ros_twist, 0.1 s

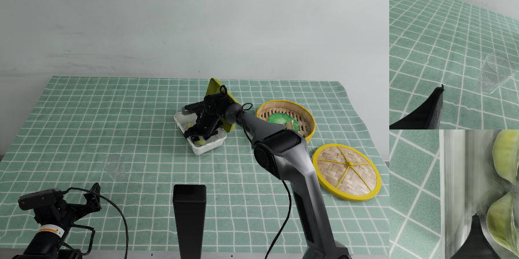R 445 -17 21, 14 21 -97, 48 -87 -12, 48. L 171 307 130, 92 3 -39, 12 -97 22, 100. Camera -128 -4 739, 65 1 -76, 1 -100 1

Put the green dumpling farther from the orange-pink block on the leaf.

right_twist: {linear: {x: -0.003, y: -0.003, z: 0.004}, angular: {x: 0.00, y: 0.00, z: 0.00}}
right_gripper: {position: 0.047}
left_twist: {linear: {x: 0.000, y: 0.000, z: 0.000}, angular: {x: 0.00, y: 0.00, z: 0.00}}
left_gripper: {position: 0.100}
